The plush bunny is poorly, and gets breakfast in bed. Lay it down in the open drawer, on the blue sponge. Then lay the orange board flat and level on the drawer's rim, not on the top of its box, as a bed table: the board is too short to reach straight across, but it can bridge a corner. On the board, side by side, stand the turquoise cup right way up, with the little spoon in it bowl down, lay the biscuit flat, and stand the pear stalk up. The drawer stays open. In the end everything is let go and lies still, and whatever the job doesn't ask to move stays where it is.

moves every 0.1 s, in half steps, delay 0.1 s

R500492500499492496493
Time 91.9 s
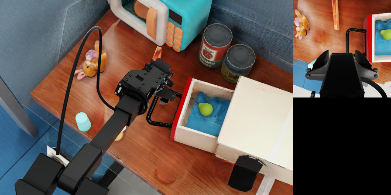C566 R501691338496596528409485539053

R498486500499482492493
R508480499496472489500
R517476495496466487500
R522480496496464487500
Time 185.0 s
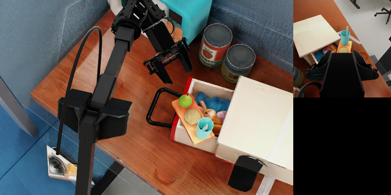C566 R516679341550550429582500557042

R500496500
R500498500
hold
hold
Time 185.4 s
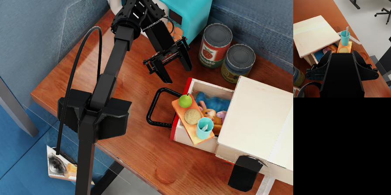C566 R516679341550550429582499557042

hold
hold
hold
hold
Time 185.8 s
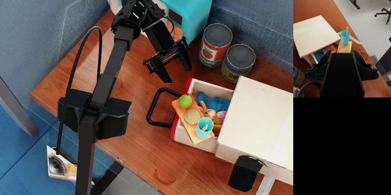C566 R516679341550550429582499557042

hold
hold
hold
hold
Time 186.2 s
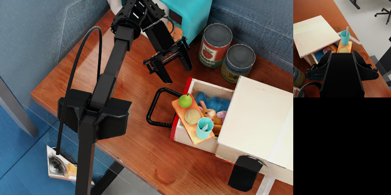C566 R516679341550549429582499557042

hold
hold
hold
hold
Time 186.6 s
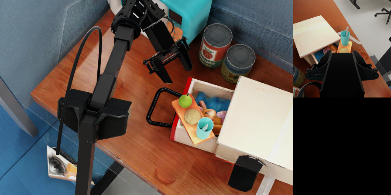C566 R516679341550550429582499557042

done
